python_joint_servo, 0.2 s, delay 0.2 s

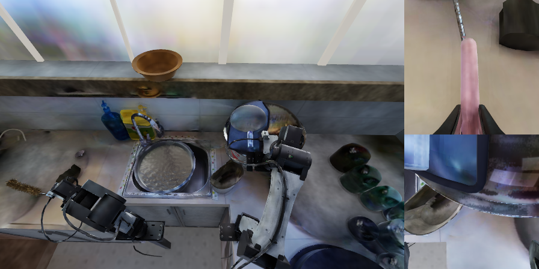R joints -22 64 91 -92 -11 -19, 196 -273 314, 47 2 -88, 0 -100 -2, 98. L joints 68 83 30 11 -6 -8, 121 573 69, 19 72 -66, 97 -22 4, 14. Camera -122 -49 887, 62 1 -79, 2 -100 0
right.servo_j([-0.384, 1.117, 1.594, -1.599, -0.195, -0.330])
right.gripper.move(0.098)
left.servo_j([1.188, 1.444, 0.527, 0.188, -0.097, -0.136])
left.gripper.move(0.014)

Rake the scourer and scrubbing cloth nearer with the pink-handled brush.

left.servo_j([1.215, 1.593, 0.455, 0.426, -0.146, -0.125])
left.gripper.move(0.000)
